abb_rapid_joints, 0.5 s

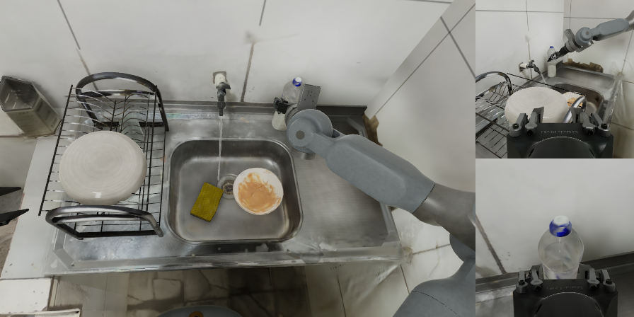R joints 36 43 -81 94 128 -11 53, 709 -283 173, 78 -15 -61, -19 -98 0, 61. L joints -11 28 44 -110 -76 13 68, 345 317 321, 45 -81 -37, -87 -48 1, 46. Camera 147 -1 864, 46 -14 -88, -6 -99 12
T_ROB_R: MoveAbsJ [35.6,42.7,-81.4,94.1,127.5,-11.0,53.3], vmax, fine, tool0;
T_ROB_R: g_MoveTo 61.2;
T_ROB_L: MoveAbsJ [-11.3,27.6,44.5,-110.2,-75.8,13.2,68.2], vmax, fine, tool0;
T_ROB_L: g_MoveTo 46.4;

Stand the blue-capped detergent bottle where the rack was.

T_ROB_R: MoveAbsJ [33.3,32.7,-78.7,95.8,126.1,-10.8,57.9], vmax, fine, tool0;
T_ROB_R: g_MoveTo 20.2;
T_ROB_L: g_MoveTo 47.5;
